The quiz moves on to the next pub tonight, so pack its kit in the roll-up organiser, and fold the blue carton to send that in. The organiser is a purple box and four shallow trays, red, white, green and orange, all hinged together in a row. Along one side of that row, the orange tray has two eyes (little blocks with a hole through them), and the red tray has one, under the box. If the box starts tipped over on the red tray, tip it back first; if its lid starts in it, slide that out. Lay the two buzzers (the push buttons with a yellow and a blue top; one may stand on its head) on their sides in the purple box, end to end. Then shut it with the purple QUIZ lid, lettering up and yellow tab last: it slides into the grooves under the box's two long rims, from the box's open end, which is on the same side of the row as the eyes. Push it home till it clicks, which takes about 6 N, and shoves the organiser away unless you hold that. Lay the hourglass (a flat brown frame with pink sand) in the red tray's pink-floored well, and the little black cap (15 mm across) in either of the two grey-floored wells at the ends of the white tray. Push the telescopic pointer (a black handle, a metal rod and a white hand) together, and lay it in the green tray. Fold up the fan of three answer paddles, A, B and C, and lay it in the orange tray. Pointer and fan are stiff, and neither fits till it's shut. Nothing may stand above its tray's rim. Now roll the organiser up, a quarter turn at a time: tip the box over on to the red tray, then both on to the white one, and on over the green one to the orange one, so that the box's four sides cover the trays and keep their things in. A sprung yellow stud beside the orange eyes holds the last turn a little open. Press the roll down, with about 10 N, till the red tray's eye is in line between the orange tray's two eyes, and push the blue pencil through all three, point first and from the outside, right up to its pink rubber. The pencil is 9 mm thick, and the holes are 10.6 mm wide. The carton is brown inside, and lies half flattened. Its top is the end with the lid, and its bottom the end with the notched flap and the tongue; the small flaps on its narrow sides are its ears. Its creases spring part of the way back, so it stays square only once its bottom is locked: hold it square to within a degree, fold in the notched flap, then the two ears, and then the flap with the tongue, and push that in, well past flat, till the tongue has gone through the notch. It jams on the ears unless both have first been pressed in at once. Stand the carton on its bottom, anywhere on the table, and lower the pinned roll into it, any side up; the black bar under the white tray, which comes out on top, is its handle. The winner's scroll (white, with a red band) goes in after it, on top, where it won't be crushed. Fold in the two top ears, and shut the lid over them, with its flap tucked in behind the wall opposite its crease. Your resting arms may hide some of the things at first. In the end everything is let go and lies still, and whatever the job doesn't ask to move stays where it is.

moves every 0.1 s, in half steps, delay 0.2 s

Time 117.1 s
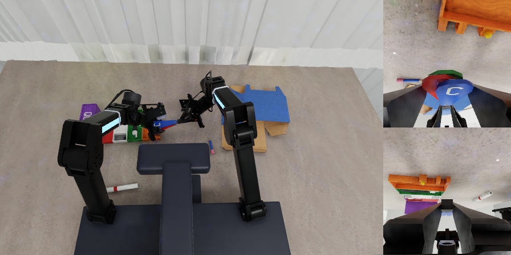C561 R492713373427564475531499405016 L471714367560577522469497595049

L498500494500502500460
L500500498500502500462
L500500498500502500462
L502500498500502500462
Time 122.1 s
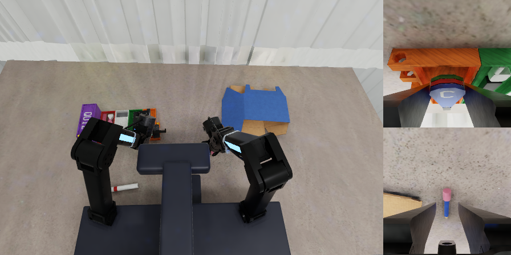C561 R528730347496597525401501483034 L452733374494577563400499491039

L500508500500500500514
L498506498500498500508
L498506498498498500506
L498510494
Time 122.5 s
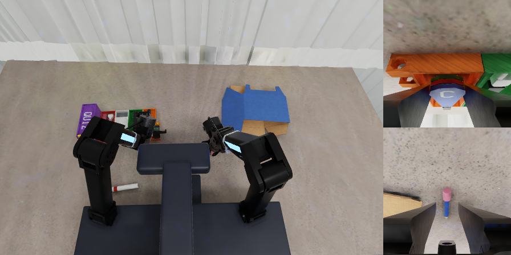C561 R528730347496597525401501483034 L452734374494576565400500491043

L498510494
L498510494
L498508494
L498508494
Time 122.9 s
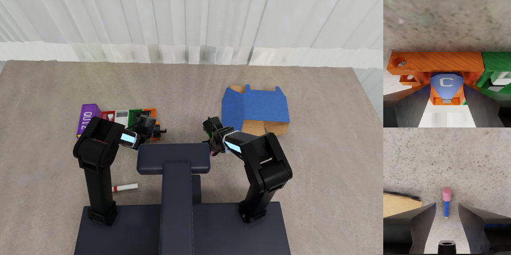C561 R528730347496597525401501483034 L452734374494576565400500490043

L498510494
L498508494
L498508494
L498508494
L498508494
L498508494
L495470482
L492432467496502498500
L467432474492504492500
L445456487491506483500
L433480486485506481500
L439478488487508481500
